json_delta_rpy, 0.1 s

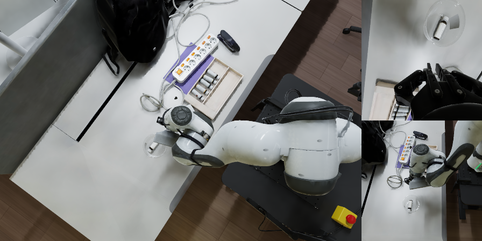R 463 244 120, 15 6 -99, 94 30 16, 19. Camera 329 346 1231, 9 -14 -99, -83 -56 0

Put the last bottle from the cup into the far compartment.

{"arm": {"position": {"x": 1.8, "y": 20.3, "z": -0.2}, "rotation": {"roll": 0.8, "pitch": -0.5, "yaw": -3.7}}}
